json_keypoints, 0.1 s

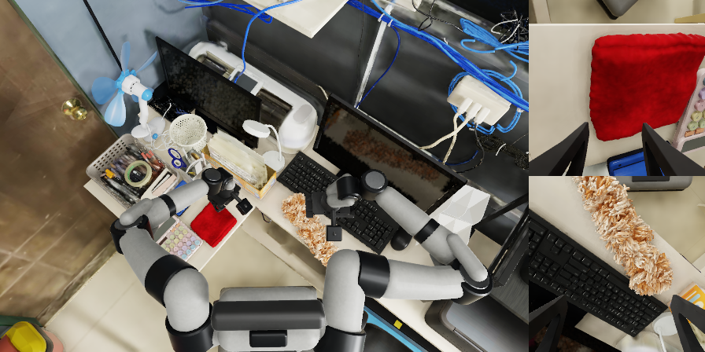R 307 -181 228, -1 0 -100, 1 100 0, 89. L 395 158 64, -23 21 -95, -73 61 31, 45. Camera -28 -6 1270, 41 1 -91, -1 -100 -2
{"right": {"points": [308.4, -181.4, 347.8, 306.7, -235.6, 227.6, 307.8, -126.5, 227.9]}, "left": {"points": [422.8, 132.8, 178.2, 371.4, 178.2, 74.5, 418.8, 138.6, 54.1]}}

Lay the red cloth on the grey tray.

{"right": {"points": [308.4, -181.4, 347.8, 306.7, -235.6, 227.6, 307.8, -126.6, 227.9]}, "left": {"points": [420.4, 131.1, 177.4, 369.4, 175.9, 73.2, 416.4, 135.6, 53.2]}}
